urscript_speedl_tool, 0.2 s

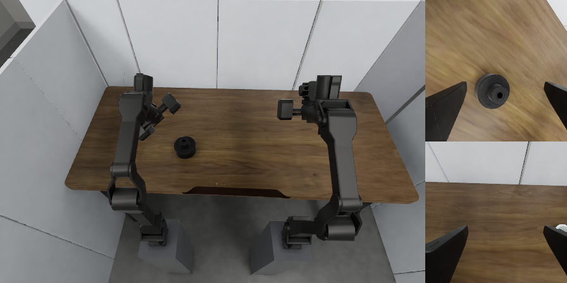R 286 580 527, 1 63 77, 100 -1 -1, 86. L -197 672 544, 12 88 46, 75 -38 53, 86. Camera 865, -1 83 56, 100 2 0

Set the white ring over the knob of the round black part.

speedl(in_tool([0.000, 0.000, 0.000, 0.00, 0.00, 0.00]), a=5) # right
rq_move(0) # right
speedl(in_tool([-0.036, -0.044, 0.099, 0.33, -0.48, -1.13]), a=5) # left
rq_move(0) # left
